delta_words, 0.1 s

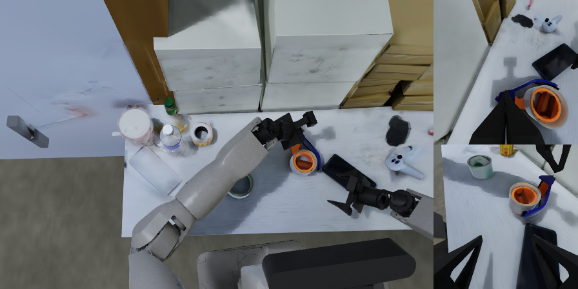R 384 1194 189, -70 64 31, 40 -1 92, 89. L 276 1168 376, 68 70 22, 31 0 -95, 0. Camera 1253, 0 96 27, 100 0 0

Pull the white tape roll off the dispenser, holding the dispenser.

R left 9 up 9 away 23 ccw 5 tipright 2 open 1 L down 1 tipaway 0
